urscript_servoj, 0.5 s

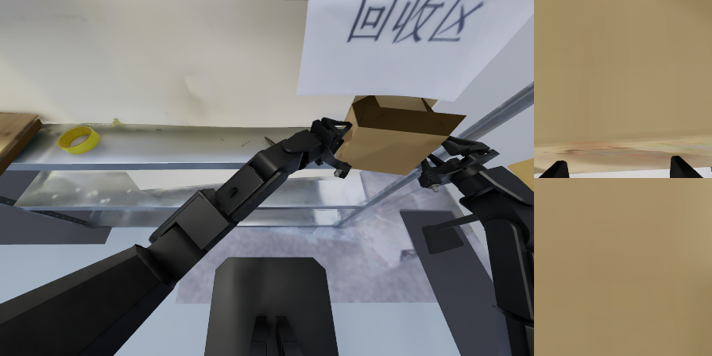R joints 15 31 -24 -113 55 22 -22, 499 -387 117, 96 25 -10, 10 1 100, 51. L joints 26 -1 -47 94 -66 -24 8, 539 -177 115, 49 -87 -5, -8 2 -100, 50. Torso joints 60. Base. Camera 219 24 436, 50 0 -87, 0 -100 0
servoj([0.2601, 0.5487, -0.4231, -1.9636, 0.9629, 0.3911, -0.3868]) # right
rq_move(126) # right
servoj([0.4497, -0.0192, -0.8203, 1.6474, -1.1507, -0.4239, 0.1431]) # left
rq_move(128) # left
set_torso([0.060])
set_base([0.000, 0.000, 0.0000])

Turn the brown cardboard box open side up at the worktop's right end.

servoj([0.1553, 0.4711, -0.3782, -1.8512, 1.0824, 0.2721, -0.2838]) # right
rq_move(127) # right
servoj([0.5765, 0.0470, -0.8618, 1.3380, -1.1703, -0.1839, 0.2208]) # left
rq_move(129) # left
set_base([0.000, 0.000, 0.0005])
